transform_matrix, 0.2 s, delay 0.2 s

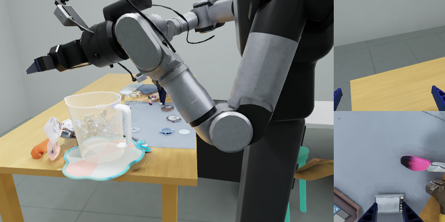R 355 -237 19, 0 0 -100, 48 -88 0, 29. L 534 221 240, 95 -14 -27, -15 -99 -2, 103. Camera 111 752 346, 21 -92 -34, -98 -22 0
right matrix: 0.876 0.482 0.001 0.355 0.482 -0.876 0.004 -0.237 0.003 -0.003 -1.000 0.019; gripper: 0.029
left matrix: 0.267 -0.150 0.952 0.534 -0.059 -0.988 -0.140 0.221 0.962 -0.018 -0.273 0.240; gripper: 0.103

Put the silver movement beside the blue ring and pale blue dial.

right matrix: 0.876 0.482 0.004 0.355 0.482 -0.876 -0.001 -0.237 0.002 0.003 -1.000 0.017; gripper: 0.044
